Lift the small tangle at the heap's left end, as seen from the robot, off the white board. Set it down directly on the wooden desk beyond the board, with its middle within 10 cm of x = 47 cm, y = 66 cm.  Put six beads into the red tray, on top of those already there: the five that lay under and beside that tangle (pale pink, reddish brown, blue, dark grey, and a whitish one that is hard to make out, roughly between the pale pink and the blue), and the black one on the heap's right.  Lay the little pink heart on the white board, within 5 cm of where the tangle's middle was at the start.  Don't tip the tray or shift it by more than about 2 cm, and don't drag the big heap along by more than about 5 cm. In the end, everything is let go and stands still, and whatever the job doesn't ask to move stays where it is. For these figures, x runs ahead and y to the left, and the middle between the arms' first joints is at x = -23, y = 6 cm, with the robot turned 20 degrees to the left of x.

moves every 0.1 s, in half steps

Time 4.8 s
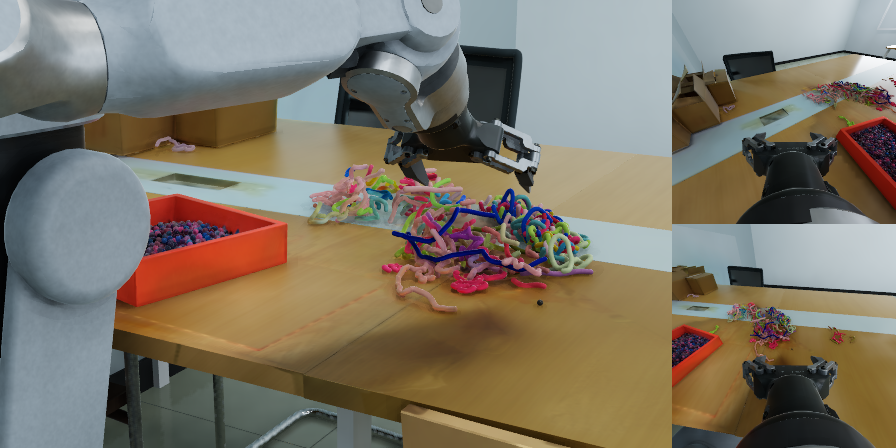C516 R536563502535560572591497458102e438520394 L398563652571559537545502411102e308525541

L528502494500494500460
L553506486500488500460
L596506471501484498460
L617506468502478497460e500498512
L634502459503478495469e474460550
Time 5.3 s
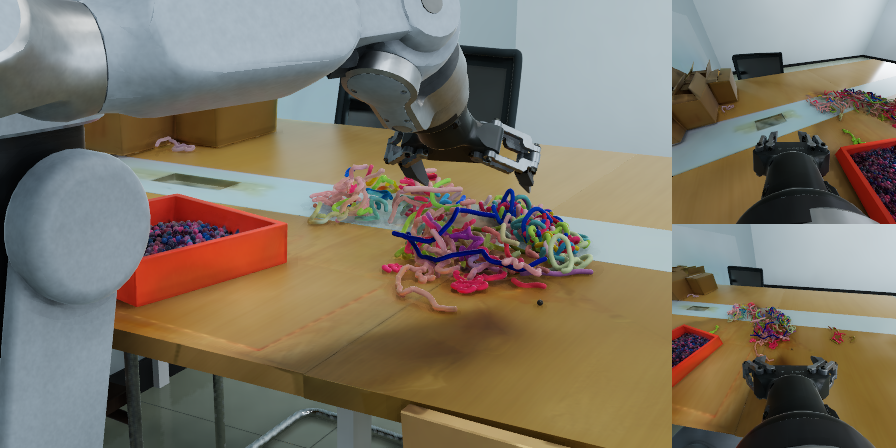C516 R536563502535560572591497458102e438520394 L416565649565558549560501420042e313530541

L629514456502476501482e492474573
L640520446499474502494e534518578
L645512450500474500500e574554577
L648510449501476498500
L643508453502478497500
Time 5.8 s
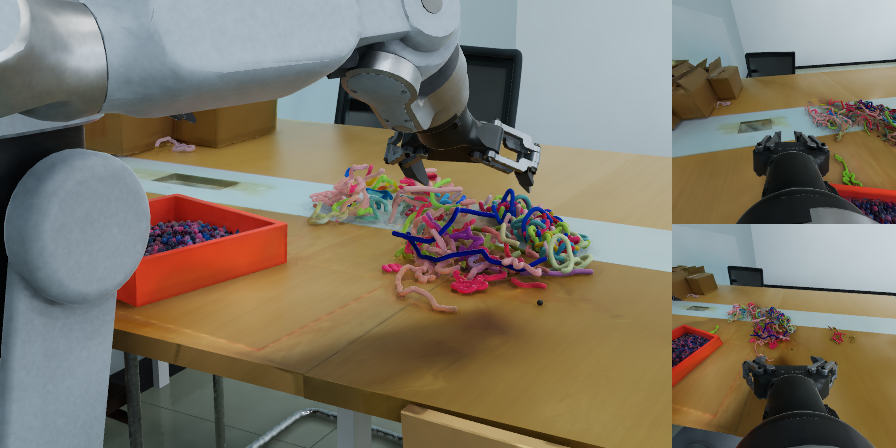C516 R536563502535560572591497458102e438520394 L448569640550557565578502437030e328539555

L636510456500478496500e653588520
L629514463499476497500e664576506
L629516463498474499500
L628516465500474500500
L629522468501476498500e661518500
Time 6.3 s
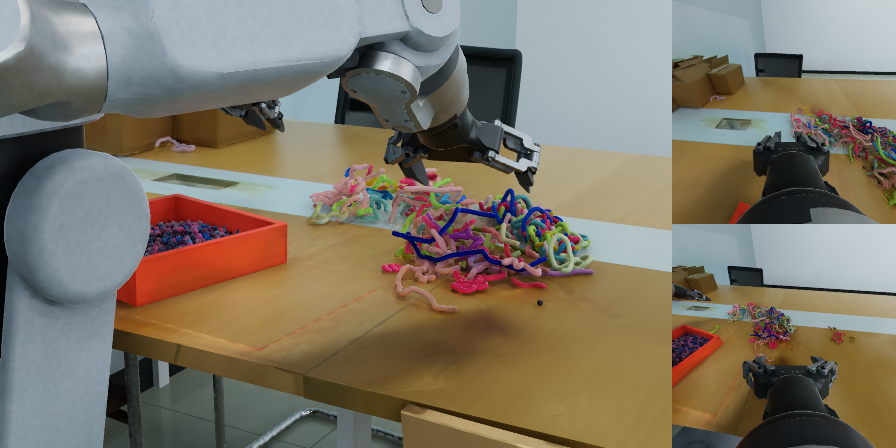C516 R536563502535560572591497458102e438520394 L481571631535556575591500458030e370555554

L626528473500476500500e652498510
L608546502501478503500
L594562524499482502500
L549564538500490504500e558478536
L521552537e520480548
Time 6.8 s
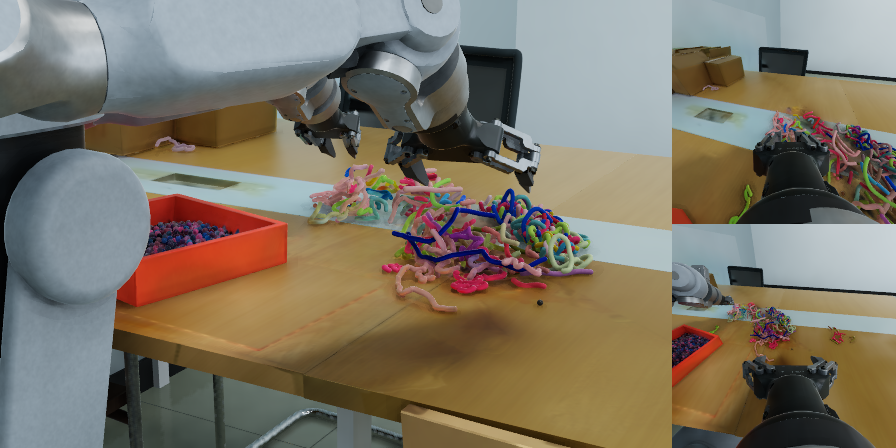C516 R536563502535560572591497458102e438520394 L503582633524556579596500472030e397553558

L501526529
L501508510
hold
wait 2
L508510514
L512522526500504500500
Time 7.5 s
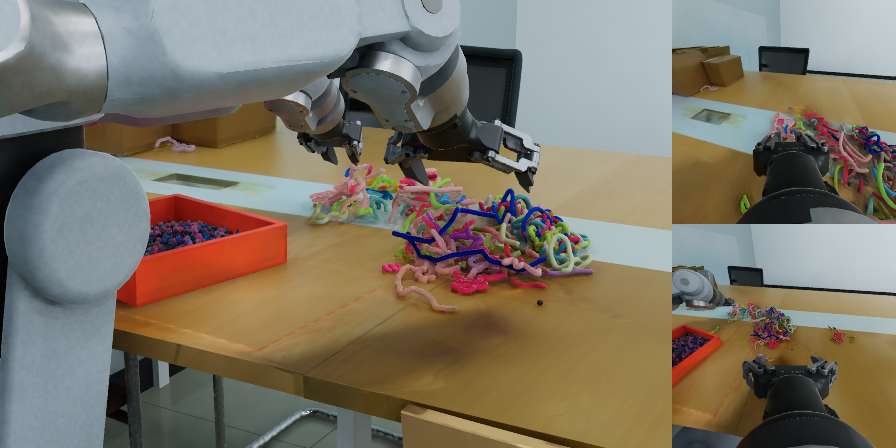C516 R536563502535560572591497458102e438520394 L505586637524556580596500471030e398551562

L509526527e496488533
L501526524e496486536
L503522521
L503524518
L501516510500500500469
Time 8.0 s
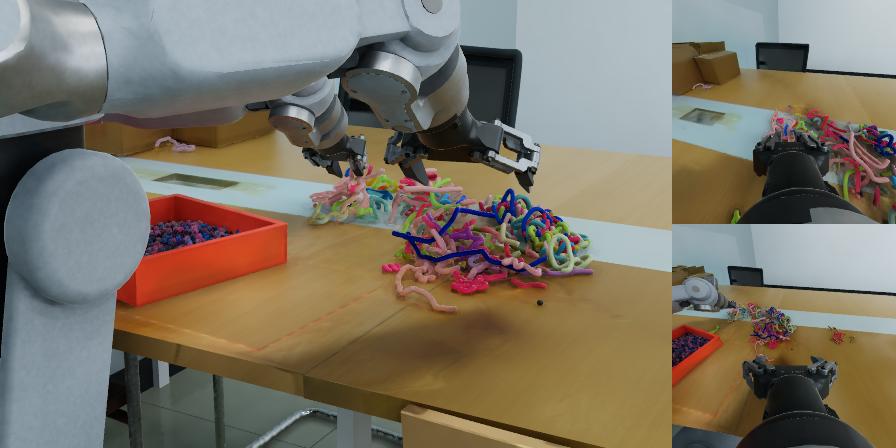C516 R536563502535560572591497458102e438520394 L506592642525556579595500470025e398549567

L500506504500500500469e497490524
L499500502500500500481e495490523
L500496504502500501488
L500500500500500500488
L500500500500500500488
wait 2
L500484500
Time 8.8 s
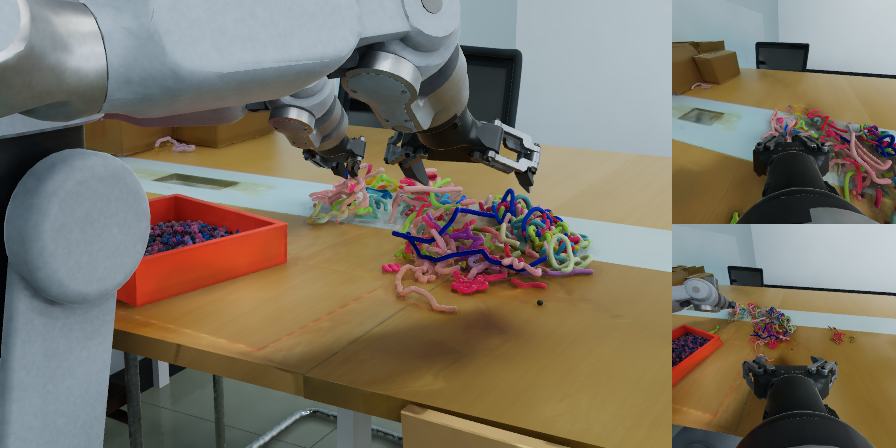C516 R536563502535560572591497458102e438520394 L506592642525556579595500470013e398548570

L500466500
L501440510
L500424519
L496446566501508498490e481474552
L493476609501516498490e466464573
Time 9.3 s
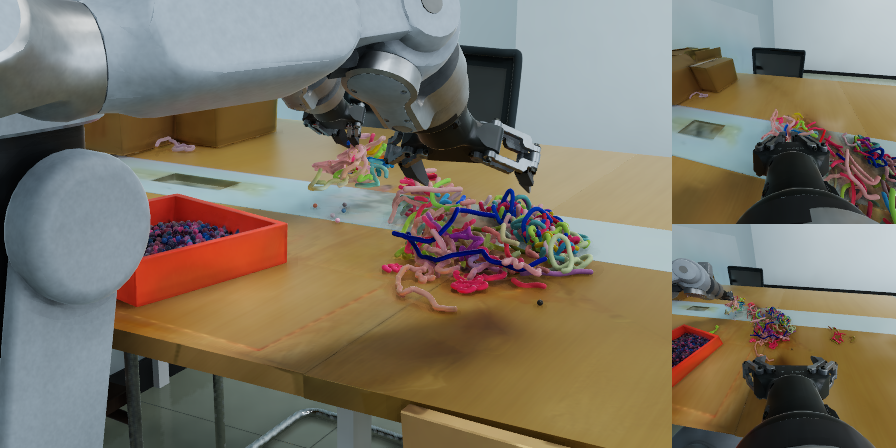C516 R536563502535560572591497458102e438520394 L506580650529556577594500465013e396544577

L476494639503514502490
L483502631502512501490
L483506631500512500490
L478508633500512500490
L475508638501512503490
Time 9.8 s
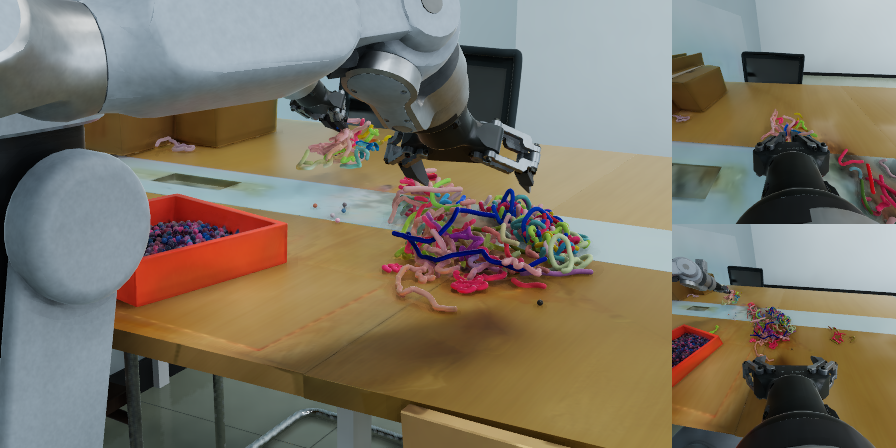C516 R536563502535560572591497458102e438520394 L504581680539555573588499453012e389534591

L477510634501514503490
L475514626501512503490
L471520617501508503490
L476528594
L480536577
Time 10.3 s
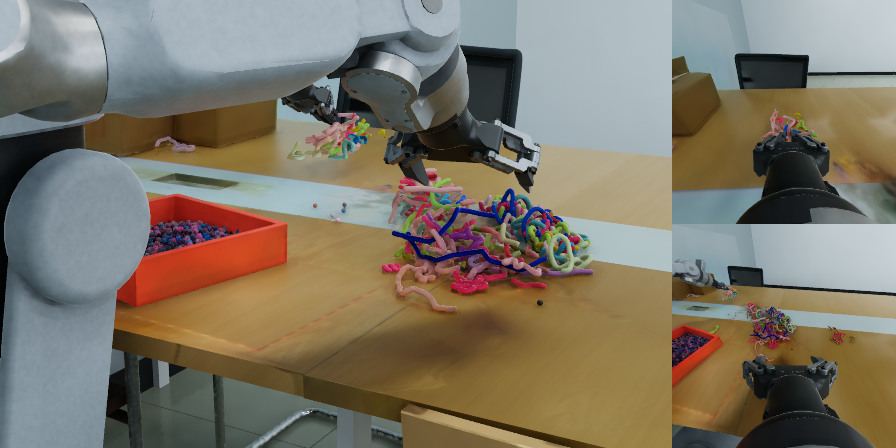C516 R536563502535560572591497458102e438520394 L501584711547555569583500444012e396521601

L485542557
L481540549
L481536533
L484532518
L489518507
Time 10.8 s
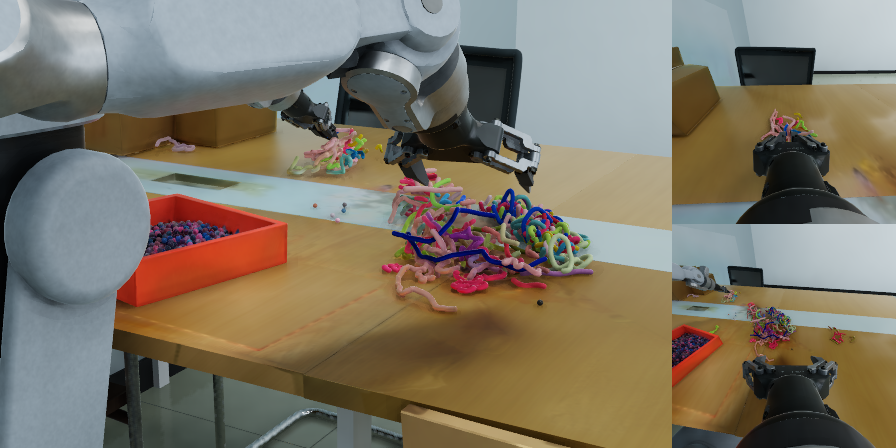C516 R536563502535560572591497458102e438520394 L499592718546555569583500444012e410515600

L491506504
hold
hold
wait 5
L500500500500500500514
L500498500500500500514
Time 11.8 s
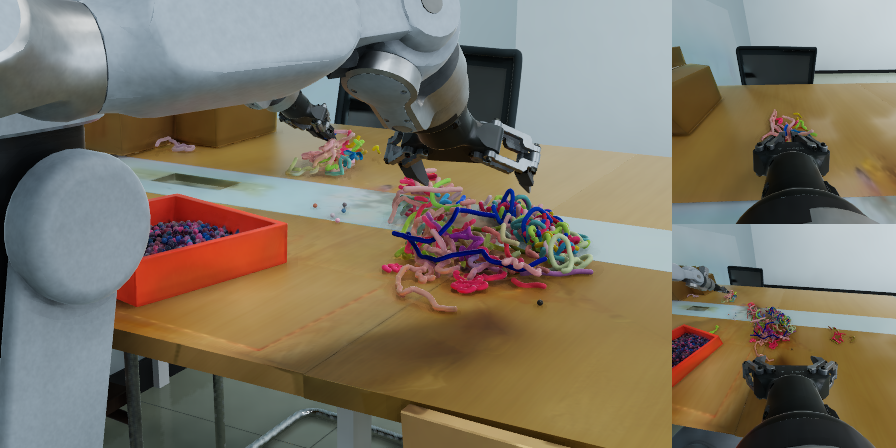C516 R536563502535560572591497458102e438520394 L498592719546556569583500445017e409515601

L502486501500500500511
L502476501
L504470500
L507470497
L500462481
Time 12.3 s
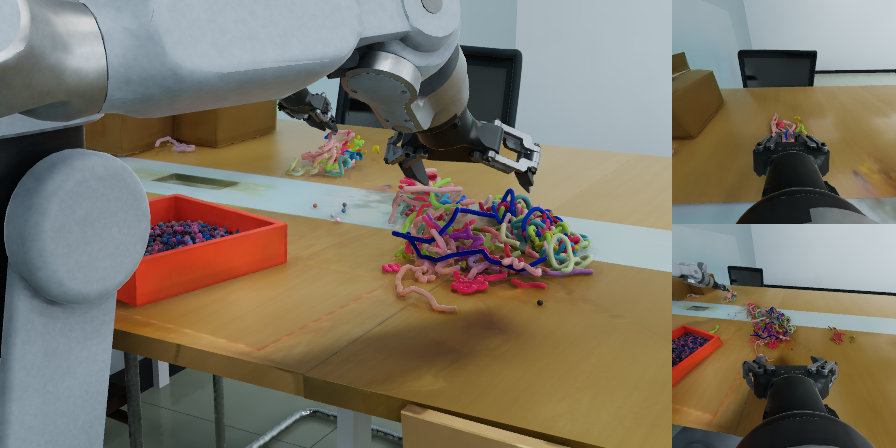C516 R536563502535560572591497458102e438520394 L497587719545556570584501445024e403516602

L495452466500502500500
L506466423495508504500
L520480385490514505500
L523492366489516507500
L518494370490514508500
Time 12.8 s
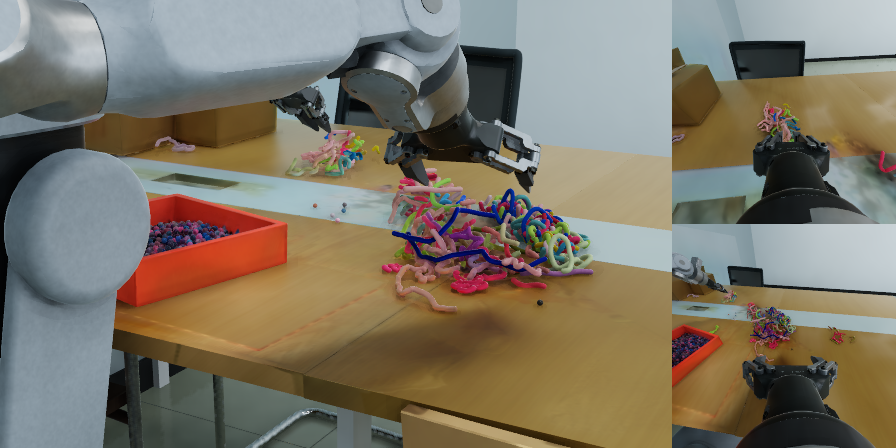C516 R536563502535560572591497458102e438520394 L495584699544564563581502441024e386523602

L519494368490514508500
L514496369489514507500
L513498371489514507500e467504500
L510502372489514510500e470482514
L508510375491516511500
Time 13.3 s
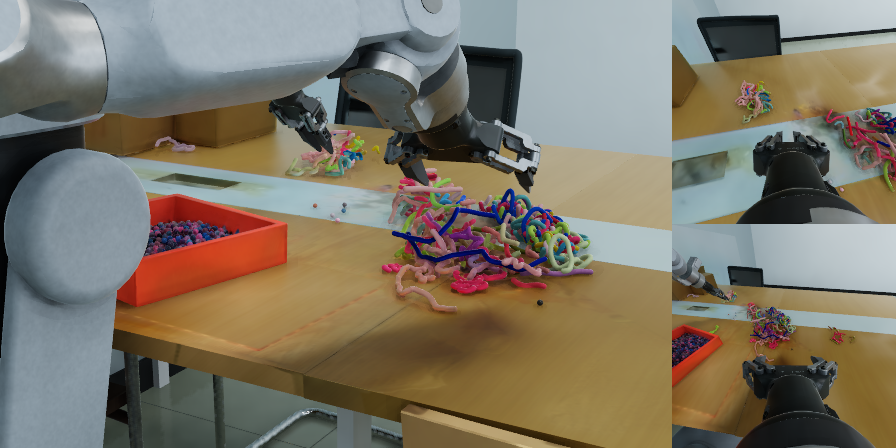C516 R536563502535560572591497458102e438520394 L497587663544575549573502431024e377526600

L510512376489514510500
L505526376489512510495e495490508
L506532378489514510495
L505532387489514510500
L503536391489512510500e510502499
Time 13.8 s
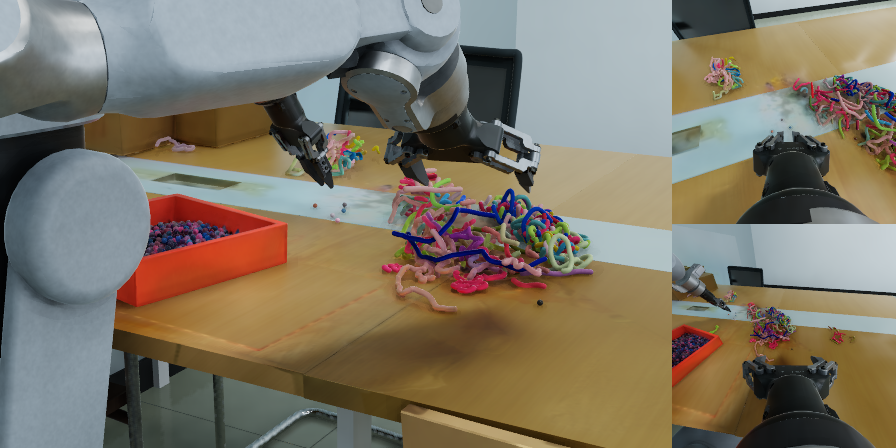C516 R536563502535560572591497458102e438520394 L497595632541584535565500424020e376526600

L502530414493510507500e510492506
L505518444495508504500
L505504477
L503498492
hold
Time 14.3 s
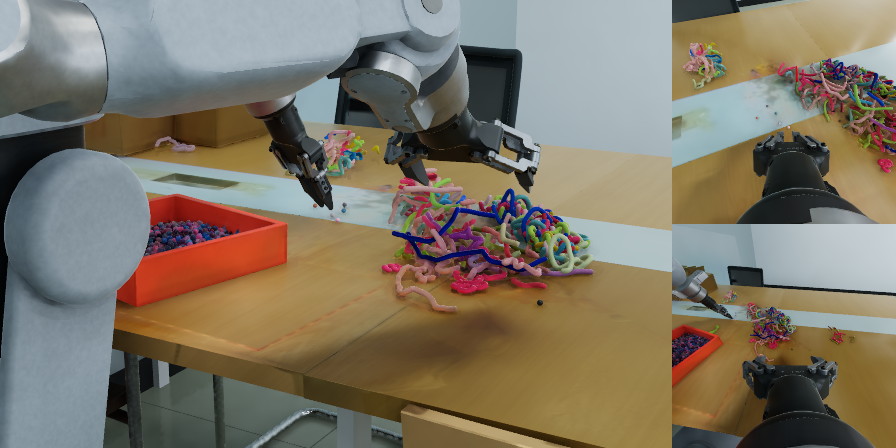C516 R536563502535560572591497458102e438520394 L497599622540586531562500421020e377525601

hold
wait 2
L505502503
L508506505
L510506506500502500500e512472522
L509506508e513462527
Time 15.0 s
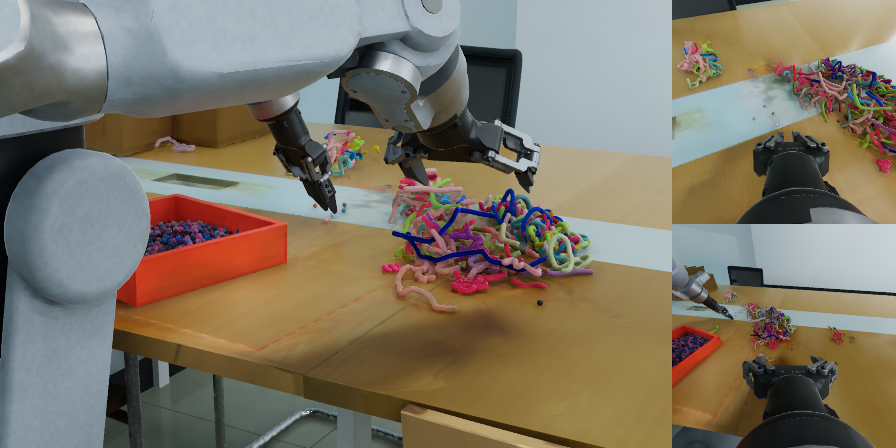C516 R536563502535560572591497458102e438520394 L498600621540587529561499421020e379523602

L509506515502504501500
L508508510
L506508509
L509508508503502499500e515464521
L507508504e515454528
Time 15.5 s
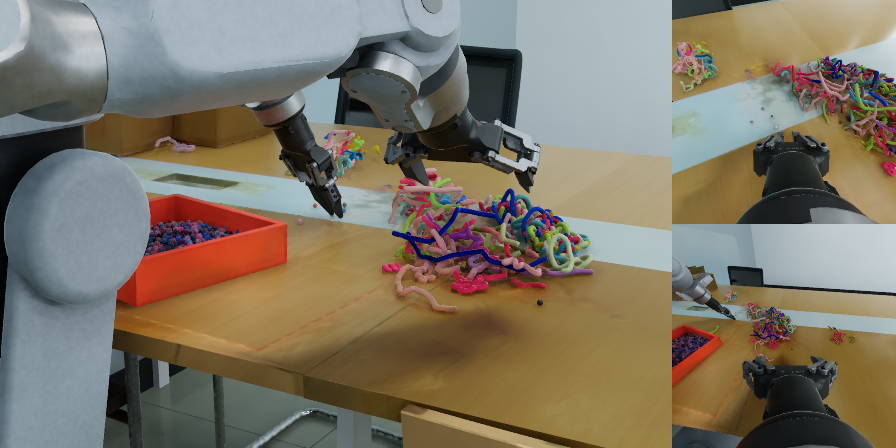C516 R536563502535560572591497458102e438520394 L501602623541587529559499419020e381518606

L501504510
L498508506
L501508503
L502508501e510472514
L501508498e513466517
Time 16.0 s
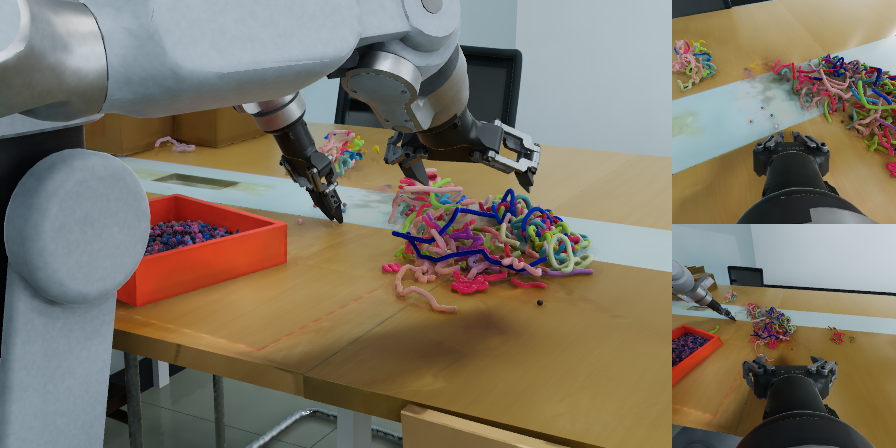C516 R536563502535560572591497458102e438520394 L501604623541587529559500419020e383513609

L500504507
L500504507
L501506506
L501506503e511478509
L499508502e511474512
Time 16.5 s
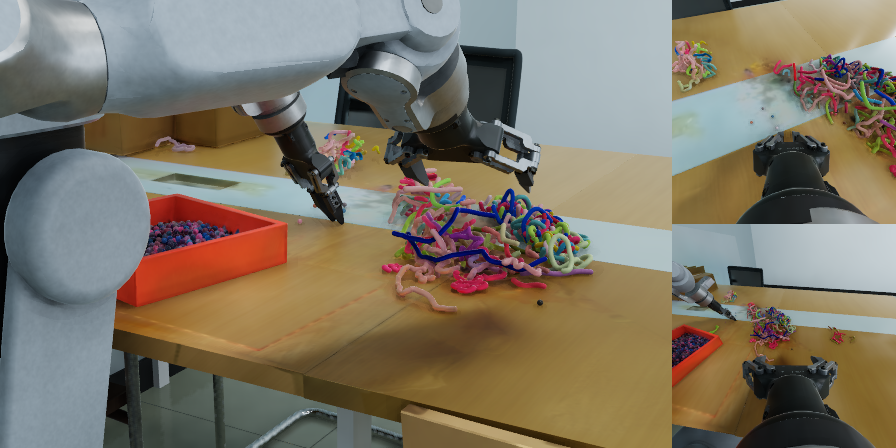C516 R536563502535560572591497458102e438520394 L501605624541586530559500419020e385509610

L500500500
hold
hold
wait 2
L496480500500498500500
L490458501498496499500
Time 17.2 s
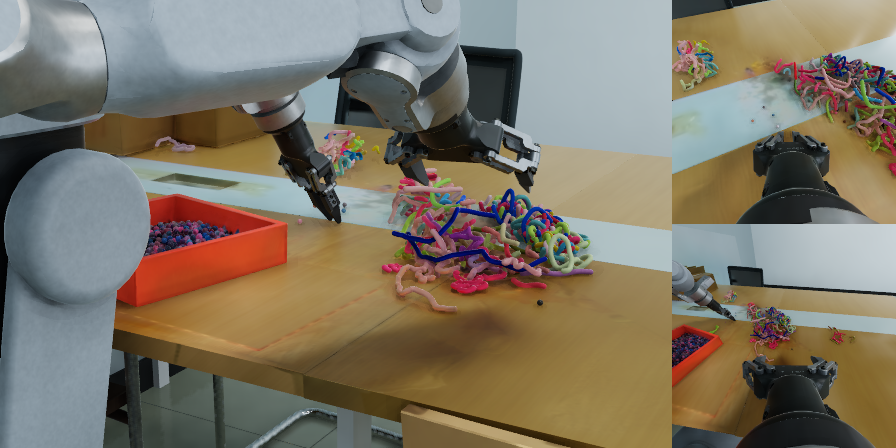C516 R536563502535560572591497458102e438520394 L499603624540587530560500420020e384507611

L466460502499496497500
L439474499501494498500
L440502493
L464516487
L479528492
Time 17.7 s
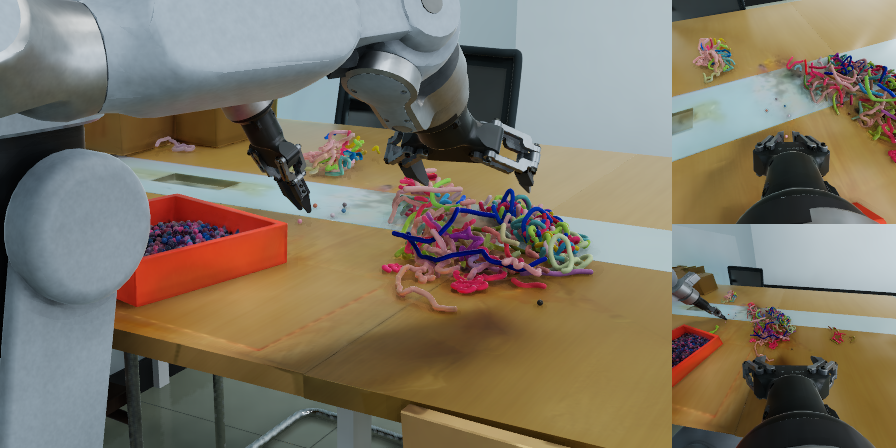C516 R536563502535560572591497458102e438520394 L489600624539586532562500422020e374505612

L488532497e497498501
L496518500e503496502
L500502504
L502496504
L502498504
L502498504
L502498504
L503498502
hold
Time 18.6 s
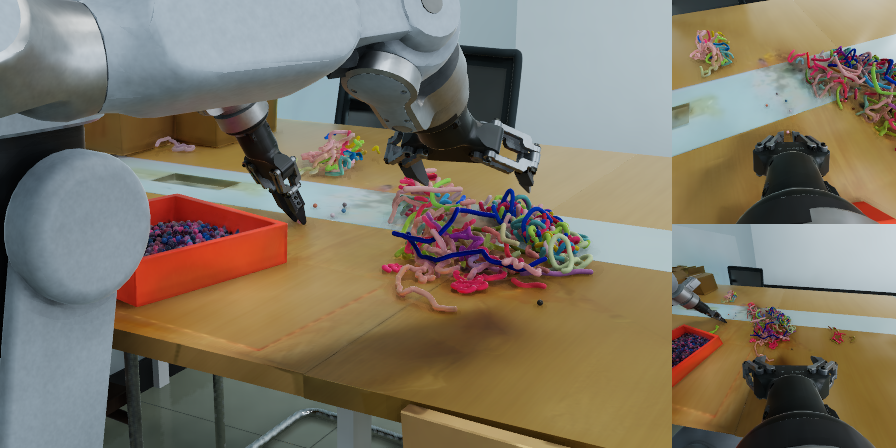C516 R536563502535560572591497458102e438520394 L487605623539586531562500422020e374505612

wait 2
L502500501
L501502503
L501502503500498500480
L500502500500498500480
L498502499500500500489
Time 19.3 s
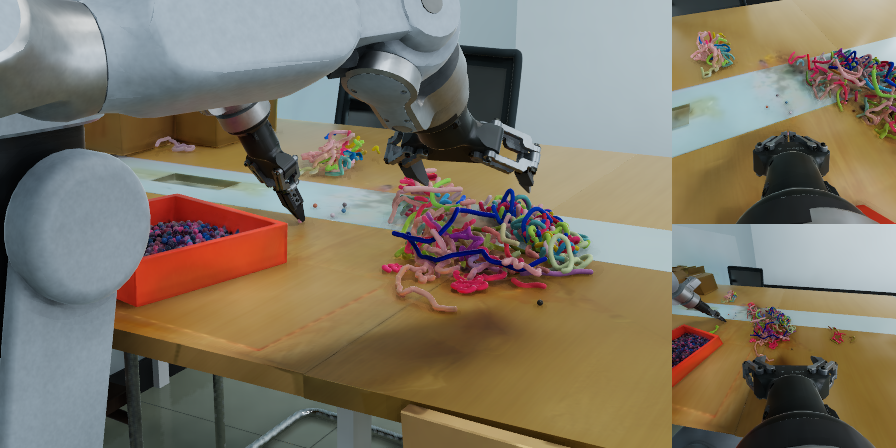C516 R536563502535560572591497458102e438520394 L488604624540586532563500422005e374505612

L497504498500500500495
L497504498500500500495
L497504498499500502495
hold
hold
L494476494
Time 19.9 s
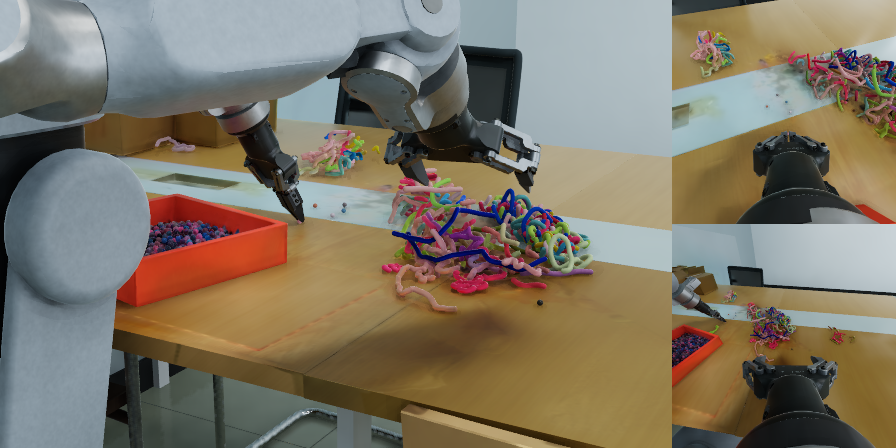C516 R536563502535560572591497458102e438520394 L487604624539587531563500422005e373504613

L489450491499500502495
L475426465496502502495
L455422441496504502495
L441430418496506502495
L434436409495506504495
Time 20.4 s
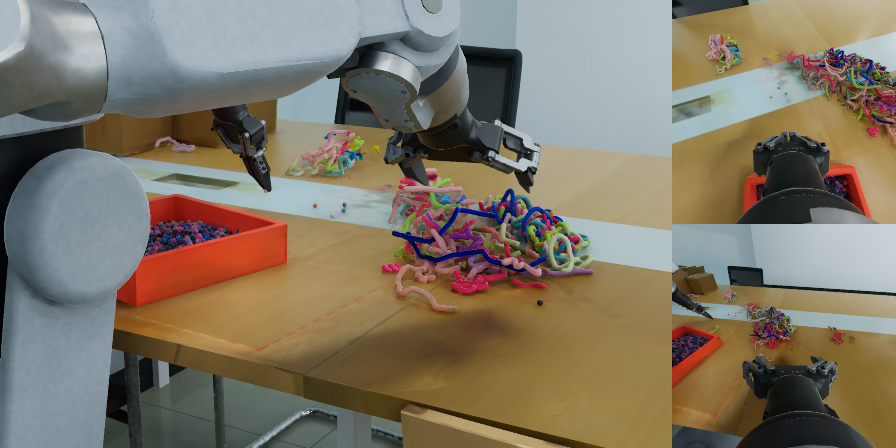C516 R536563502535560572591497458102e438520394 L476591614536589529563501422005e365499614

L431450402495506504495
L429462403496504502495
L429490406493504503495
L433510411493506503495
L445526430495504504495
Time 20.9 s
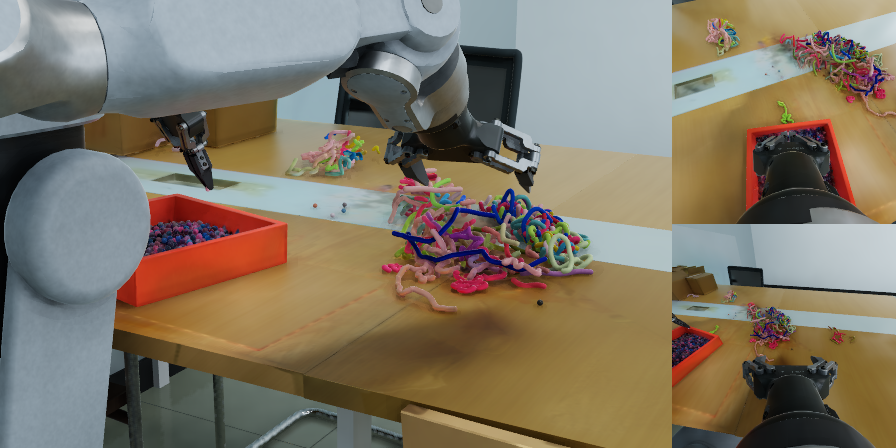C516 R536563502535560572591497458102e438520394 L456586591533591524560499420005e353497612

L453538440495502504495
L465538459e485526486
L470536465498502503495e489524488
L486518482
L495506492
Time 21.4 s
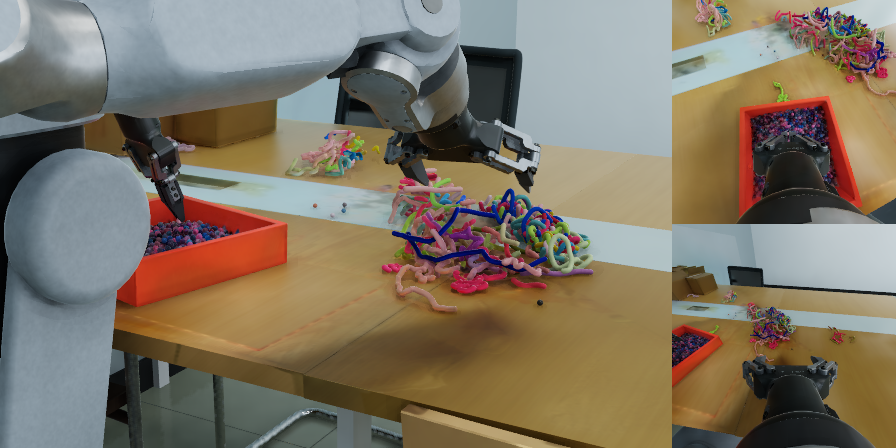C516 R536563502535560572591497458102e438520394 L449593582531593522559500420005e350501610

hold
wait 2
L501498498500500500515
L501496498500500500515
L516480515501500498512
L532462532
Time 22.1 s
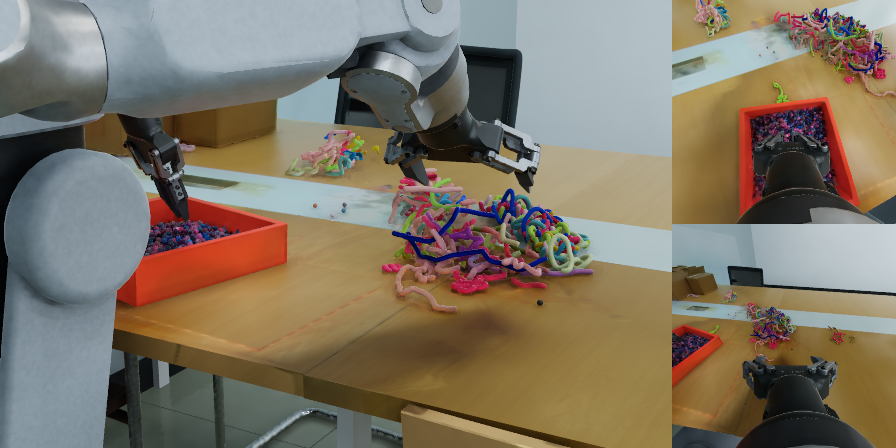C516 R536563502535560572591497458102e438520394 L450592582531593522559499419018e350500610

L559450561505498496500
L576450578506498494500
L588472593507496493500
L594494599507496493500
L589518599506496494500
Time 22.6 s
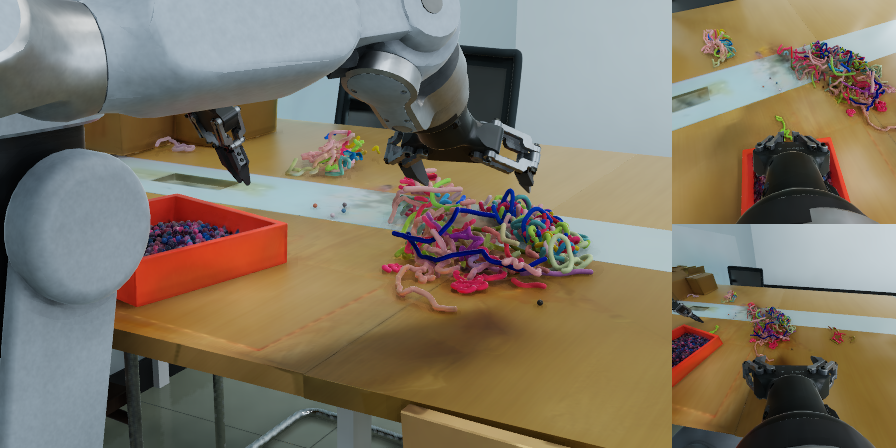C516 R536563502535560572591497458102e438520394 L471585602536590526560499420019e361499613

L588528600506496494500
L583540597505496496500
L582544599505496496500
L575544592505494496500
L568544588505494496500
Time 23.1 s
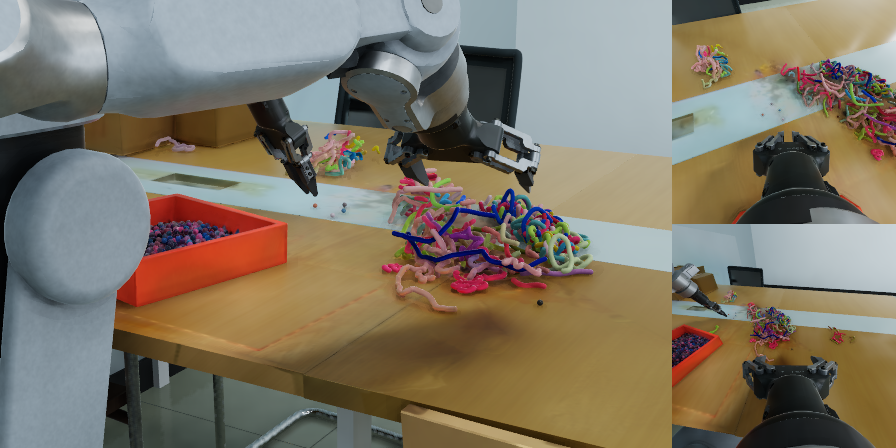C516 R536563502535560572591497458102e438520394 L493595623540587529561499421019e376503613

L545540564
L523538545
L513538525
L508540514
L501526510e513492501
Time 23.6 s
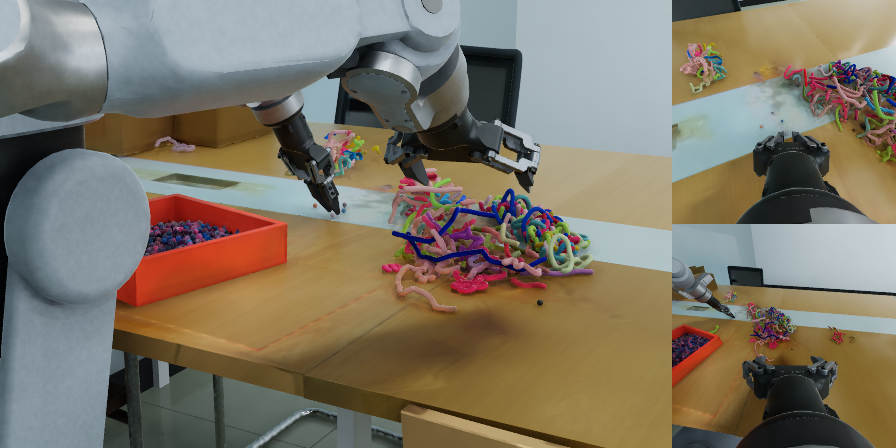C516 R536563502535560572591497458102e438520394 L499604630540586531562499421019e384506612

L498508506e507488504
L500496507
hold
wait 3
L501500503
L499504502
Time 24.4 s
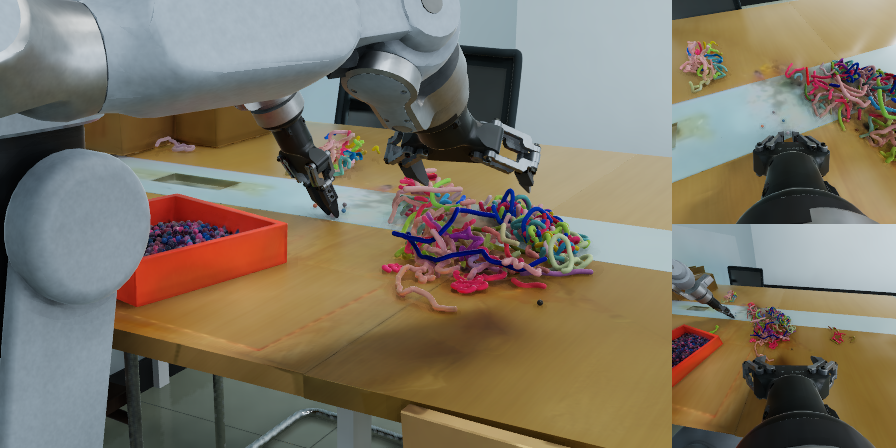C516 R536563502535560572591497458102e438520394 L499604631540586531562500422019e385505612

L500504500500500500481
L500504500500500500481
L499502497500500500490e506486506
L500502496500500500495e506486506
L500502496500502500495
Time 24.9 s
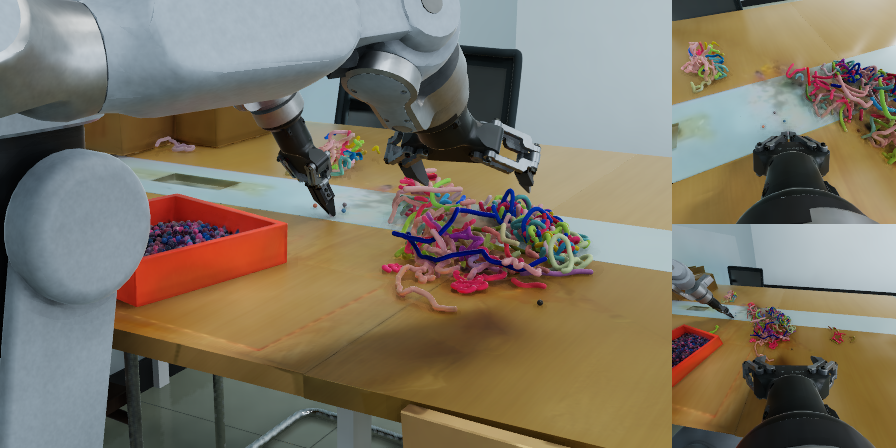C516 R536563502535560572591497458102e438520394 L499604632540586531562500422005e386503613

L500502496500500500495
hold
hold
L494476494
L489450488499502502495
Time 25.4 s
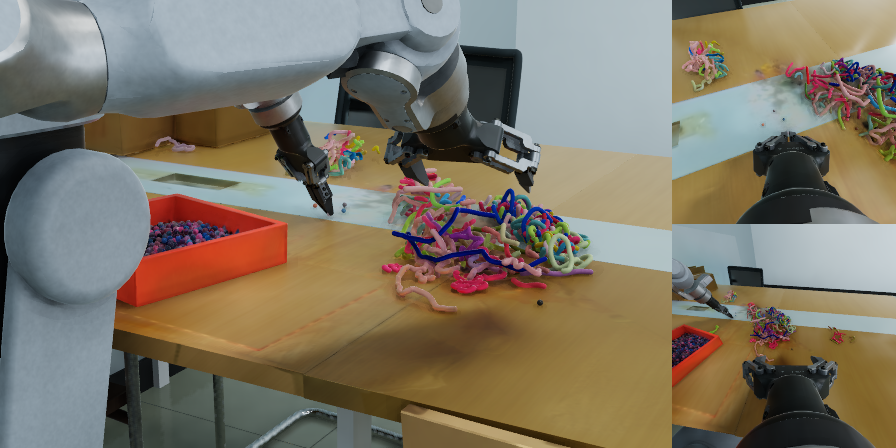C516 R536563502535560572591497458102e438520394 L498602630539587531562500422005e383502613

L464434468496502502495
L438434444
L422444425498502503495
L421446412495504504495
L421450412496504502495
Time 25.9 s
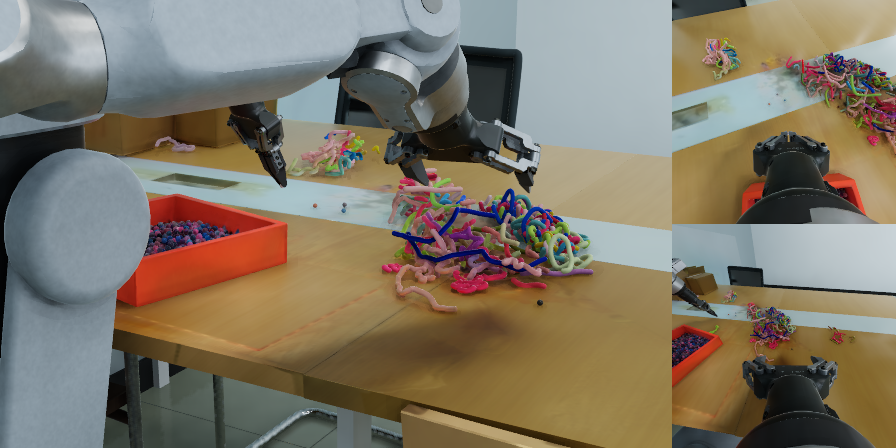C516 R536563502535560572591497458102e438520394 L481590618535589528562500422005e370496615

L416456416496502502495
L411472409495502504495
L408482409495502504495
L413502412495504504495
L421512422495504504495
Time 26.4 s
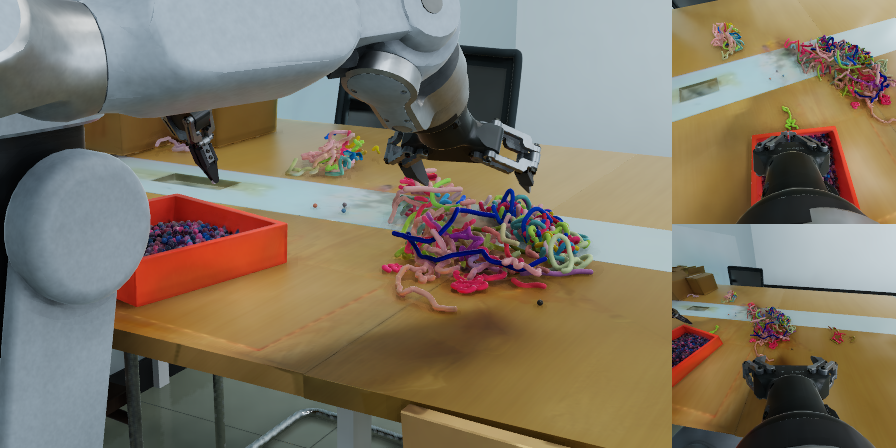C516 R536563502535560572591497458102e438520394 L457584596533591525562500421006e353493613

L432528436495502504495e458518481
L445538449e467524481
L458540462498500503495
L466538467
L482520484
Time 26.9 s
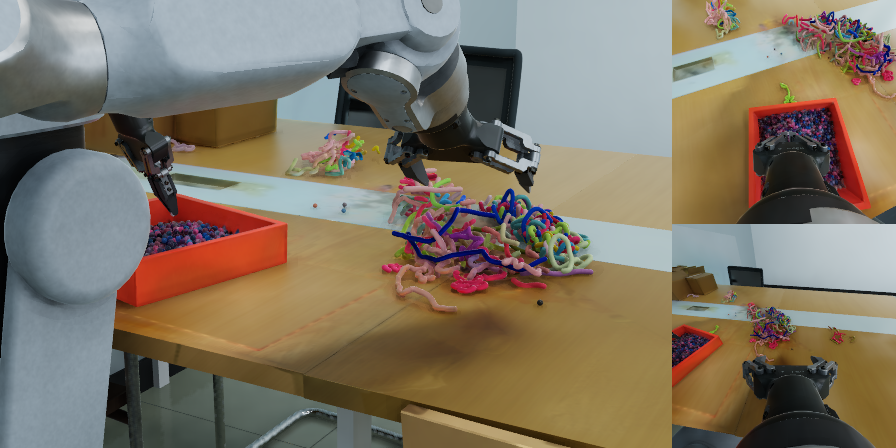C516 R536563502535560572591497458102e438520394 L446593586531592524561500421006e346497610

L489508491
hold
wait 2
L500498500498498499515
L500498500497498501515
L514478518500498500512
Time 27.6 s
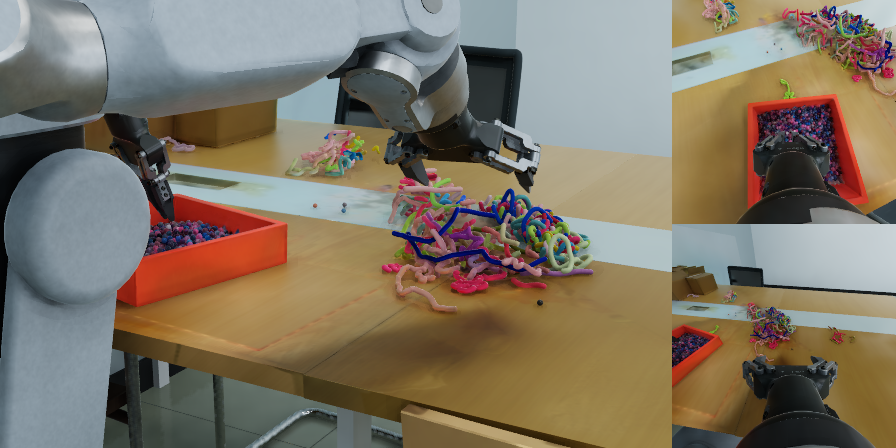C516 R536563502535560572591497458102e438520394 L445592585530593522561499421017e346496610

L531458541504498498500
L556450573506496494500
L570454591506494494500
L580476609506492494500
L584500614504492493500
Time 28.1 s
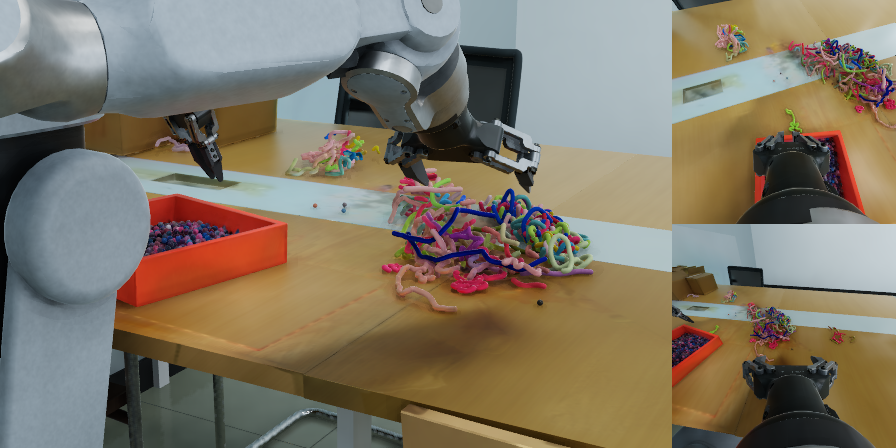C516 R536563502535560572591497458102e438520394 L461584604534590527563499423019e353494612

L578522616503492495500e548524507
L577532617505492496500e553530505
L574544611504492498500
L572546611504492498500
L568544609504492498500
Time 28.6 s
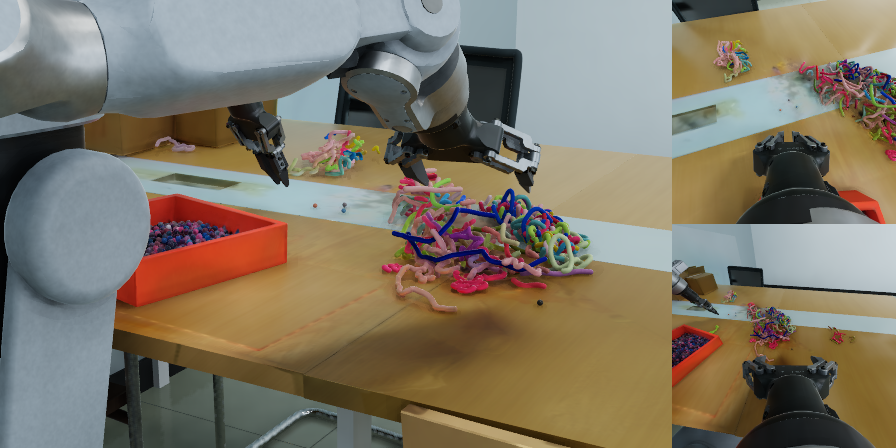C516 R536563502535560572591497458102e438520394 L480592628536588531566499425019e366500614

L564540609505490496500
L546538581502492497500
L527538559501494498500
L512540534
L504542517e524500499
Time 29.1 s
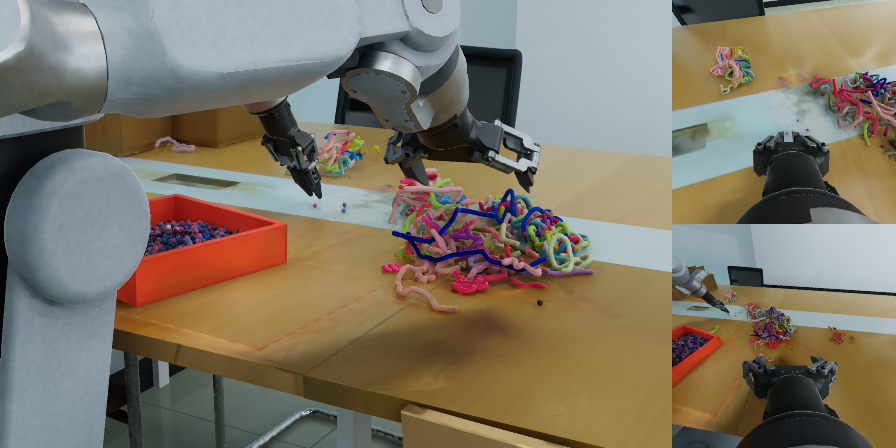C516 R536563502535560572591497458102e438520394 L492602646537586535569499428019e379504613

L498528506e515494502
L498506506
L502496504
hold
hold
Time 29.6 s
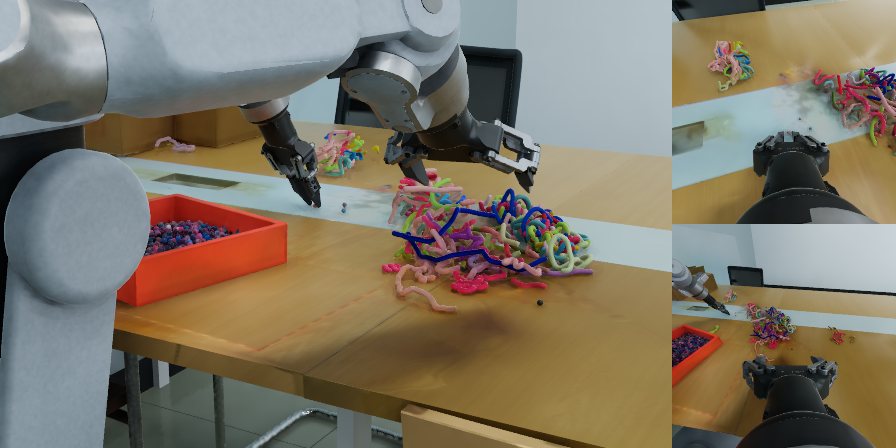C516 R536563502535560572591497458102e438520394 L492604646537586535569500428019e381503613

L503500499
L501504498
L501504498500500500480
L498504499500500500480
L498504499500500500489e507488504
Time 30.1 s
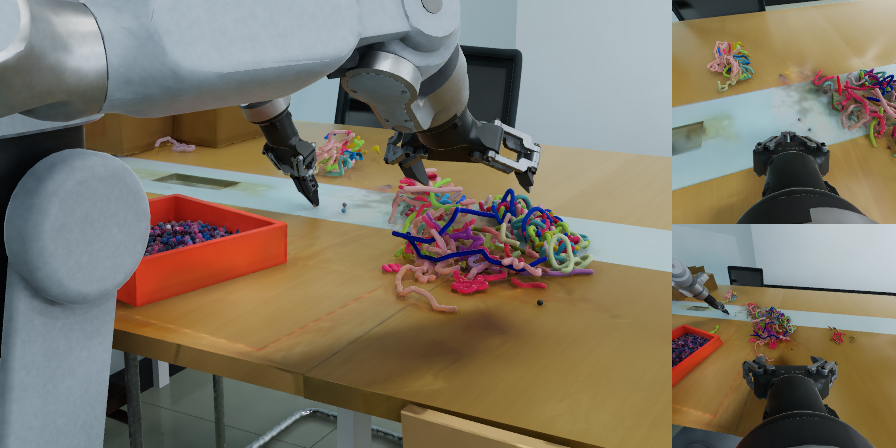C516 R536563502535560572591497458102e438520394 L492604646537586535569499428005e381503613

L498504499499500502495e507488504
L498502499499500502495
L498502499500500500495
hold
L497502498
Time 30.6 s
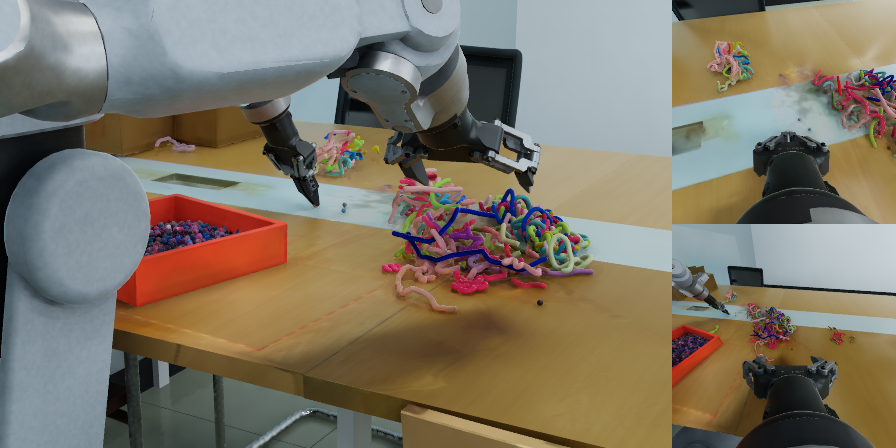C516 R536563502535560572591497458102e438520394 L493604646537586535569499428005e381501614

hold
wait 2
L494474491499502502495
L489448484
L475432449499504502495
L461434412496506502495
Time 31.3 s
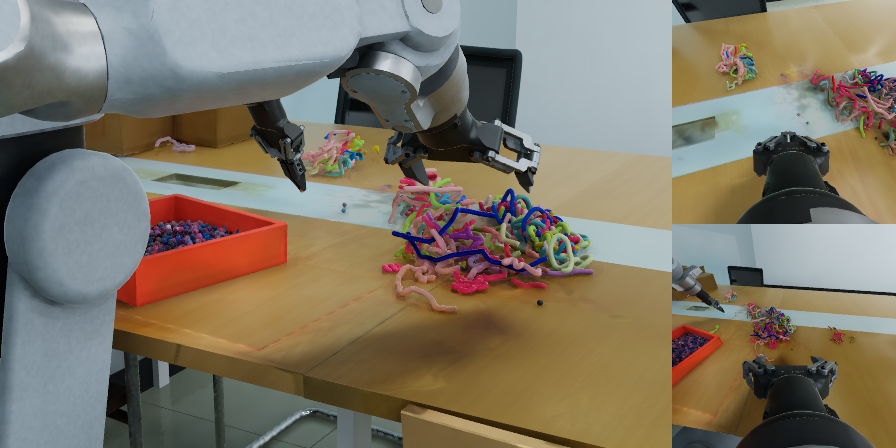C516 R536563502535560572591497458102e438520394 L487597642535587534569500428005e377498615

L452446385496508502495
L451446382496508502495
L449452378494508501495
L449452383496508500495
L444464379497508501495
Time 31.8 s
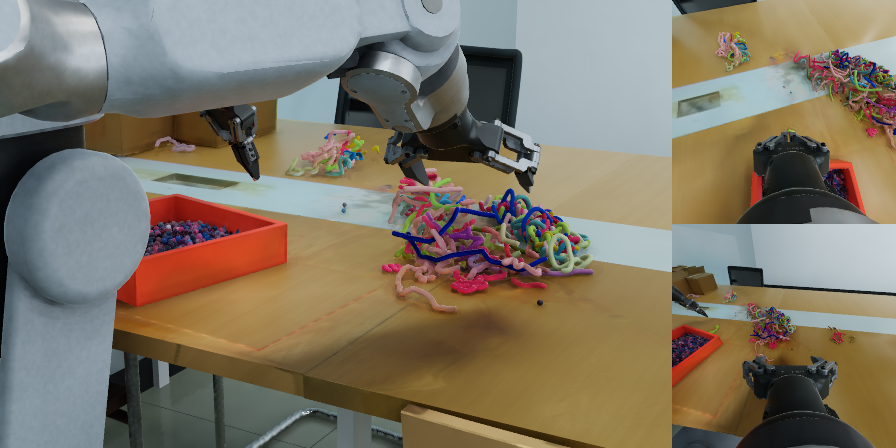C516 R536563502535560572591497458102e438520394 L470585612533590529566500425005e362494615

L440474377496508502495
L441494380493508503495
L446504390496506502495e478526486
L453522409496506502495e487534487
L467532425494506501495
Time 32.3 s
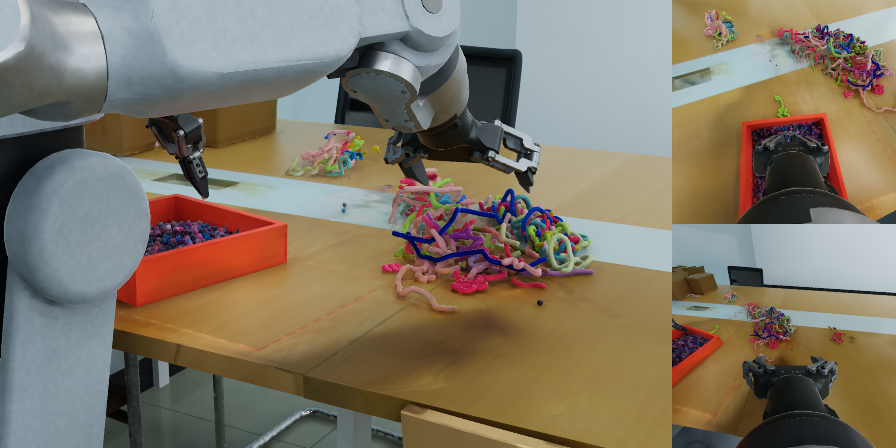C516 R536563502535560572591497458102e438520394 L456587586531592524562500421005e356498612

L474538451
L479538458
L489520476
L499504490
L506496502
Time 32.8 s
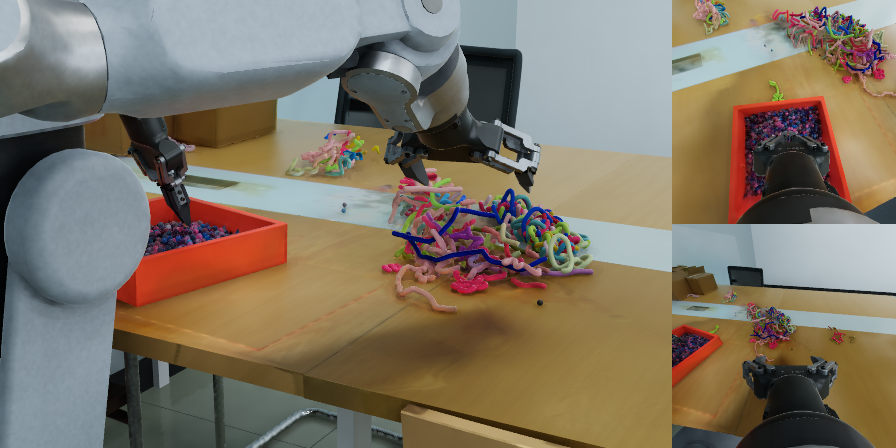C516 R536563502535560572591497458102e438520394 L452593579530593523561499421005e356501611

L506496502
L505496503
L505496503
L503496502
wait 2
L502498501500500500515
L502496501500500500515
